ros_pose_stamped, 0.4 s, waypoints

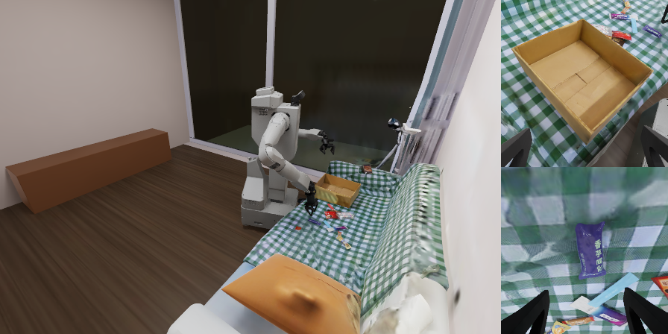R 342 -460 91, 22 -8 -97, 35 94 0, 62. L 427 193 323, 34 -75 -57, -88 -46 9, 89. Base. Camera 317 -1975 1154, -26 86 -43, 96 29 0
right_pose: {position: {x: 0.3425, y: -0.4598, z: 0.0912}, orientation: {x: 0.179, y: 0.977, z: -0.019, w: 0.116}}
right_gripper: {position: 0.0622}
left_pose: {position: {x: 0.4274, y: 0.1929, z: 0.3234}, orientation: {x: 0.769, y: -0.438, z: 0.375, w: 0.275}}
left_gripper: {position: 0.0891}
base: {forward: 0.0000, left: 0.0000, turn_left: 0.000}

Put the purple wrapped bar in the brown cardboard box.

right_pose: {position: {x: 0.3338, y: -0.4588, z: 0.0853}, orientation: {x: 0.183, y: 0.977, z: -0.020, w: 0.111}}
right_gripper: {position: 0.0636}
left_pose: {position: {x: 0.4274, y: 0.1929, z: 0.3234}, orientation: {x: 0.772, y: -0.438, z: 0.373, w: 0.269}}
base: {forward: -0.0010, left: -0.0001, turn_left: -0.001}
